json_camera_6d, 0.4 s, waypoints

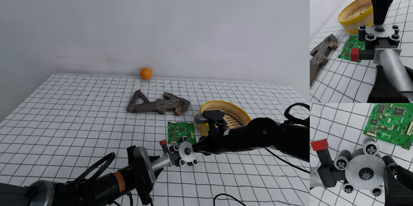R 148 149 474, -37 42 83, 91 -3 42, 11. L 8 185 426, 71 -4 70, 34 89 -29, 29. Camera 512, 4 -73 -68
{"right": {"position": [0.148, 0.149, 0.474], "rotation": [-0.199, -0.909, 0.365, 0.909, -0.033, 0.415], "gripper": 0.011}, "left": {"position": [0.008, 0.185, 0.426], "rotation": [0.616, -0.449, -0.648, 0.340, 0.893, -0.295], "gripper": 0.029}}

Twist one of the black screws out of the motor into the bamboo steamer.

{"right": {"position": [0.148, 0.147, 0.469], "rotation": [-0.800, -0.598, -0.050, 0.478, -0.686, 0.549], "gripper": 0.000}, "left": {"position": [0.008, 0.184, 0.425], "rotation": [0.608, -0.443, -0.659, 0.337, 0.895, -0.291], "gripper": 0.000}}
